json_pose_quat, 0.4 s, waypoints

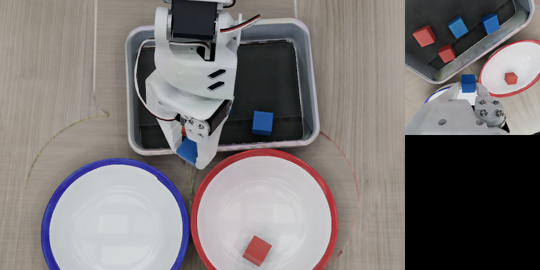R 251 -10 68, 39 -4 -92, 50 85 18, 18. Camera 375 -2 628, -24 0 -97, -1 100 0
{"arm": {"position": [0.251, -0.010, 0.068], "rotation": [0.194, 0.275, 0.941, 0.038], "gripper": 0.018}}

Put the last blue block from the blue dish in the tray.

{"arm": {"position": [0.206, 0.027, 0.060], "rotation": [0.177, 0.205, 0.961, 0.051], "gripper": 0.000}}
